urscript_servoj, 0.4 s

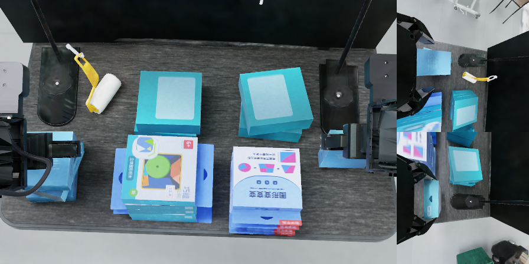R joints -50 -45 68 -83 -110 41 -50, 518 -237 110, 38 -1 -93, -2 -100 0, 85. L joints -45 60 -66 -96 109 38 46, 488 296 136, 43 -1 -90, 2 -100 2, 106. Camera 163 29 907, 42 1 -91, 2 -100 0
servoj([-0.8658, -0.7893, 1.1840, -1.4471, -1.9187, 0.7121, -0.8685]) # right
rq_move(53) # right
servoj([-0.7919, 1.0397, -1.1547, -1.6783, 1.9106, 0.6619, 0.8036]) # left
rq_move(1) # left

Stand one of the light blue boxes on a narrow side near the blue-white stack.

rq_move(84) # right
servoj([-0.8004, 1.0420, -1.1613, -1.6643, 1.8933, 0.6794, 0.7982]) # left
